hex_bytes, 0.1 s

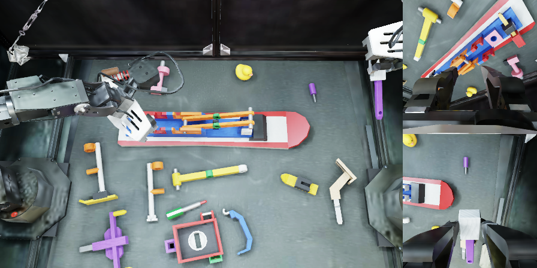R 319 567 340, -8 98 17, 99 7 10, 23. L -150 697 290, 37 91 19, -66 12 74, 36. Camera 849, -4 94 35, 100 4 0

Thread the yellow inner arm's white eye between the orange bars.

7D481E7E080682B7FBFFF81D7A683681D7F686C643
